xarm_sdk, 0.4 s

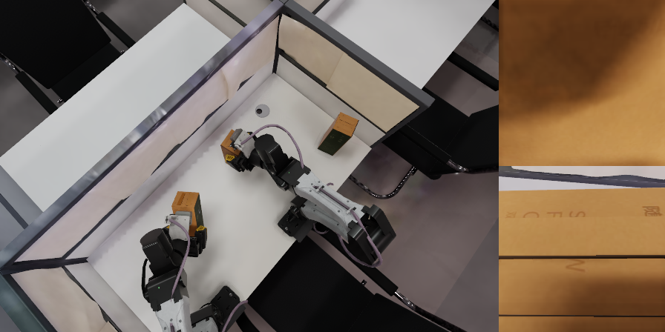R 301 -215 148, 85 14 -51, 17 -99 0, 66. L 232 71 146, 33 -50 -80, -79 -62 6, 66. Camera 75 -30 1009, 17 -19 -97, -74 -67 0
right.set_servo_cartesian([300.7, -215.5, 148.4, -179.8, -59.2, 9.4])
right.set_gripper_position(593)
left.set_servo_cartesian([231.7, 70.6, 146.1, 175.7, -36.5, -49.3])
left.set_gripper_position(594)

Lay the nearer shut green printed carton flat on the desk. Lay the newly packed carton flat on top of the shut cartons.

right.set_servo_cartesian([290.3, -197.1, 194.8, -180.0, -54.6, 8.5])
right.set_gripper_position(567)
left.set_servo_cartesian([236.1, 95.2, 171.1, 179.3, -30.6, -40.3])
left.set_gripper_position(571)
